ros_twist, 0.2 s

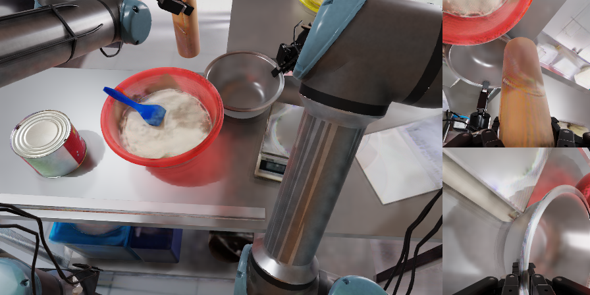R 656 -213 93, -17 61 -78, -23 74 63, 12. L 649 47 324, 38 -64 -67, 86 50 1, 59. Camera -46 -83 781, 53 3 -85, 5 -100 -1

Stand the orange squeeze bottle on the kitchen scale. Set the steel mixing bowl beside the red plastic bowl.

right_twist: {linear: {x: -0.001, y: 0.000, z: -0.009}, angular: {x: 0.03, y: 0.02, z: 0.00}}
right_gripper: {position: 0.000}
left_twist: {linear: {x: 0.000, y: 0.000, z: 0.000}, angular: {x: 0.00, y: 0.00, z: 0.00}}
left_gripper: {position: 0.019}
